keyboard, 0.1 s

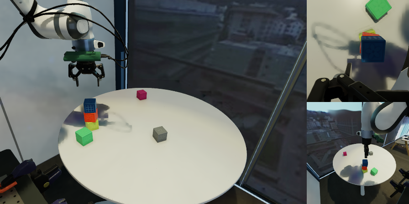R -275 342 753, 0 100 0, -98 0 -19, 88. Camera 578, 4 47 88, 100 -8 0

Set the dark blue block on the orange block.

esc
